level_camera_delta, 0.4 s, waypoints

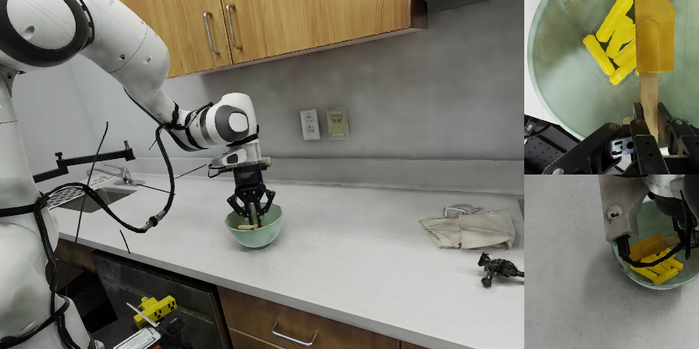R -85 386 737, -2 97 -24, 100 -1 -9, 17. Camera 467, -6 32 95, 99 17 0

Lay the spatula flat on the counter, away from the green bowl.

R499471497530499498483
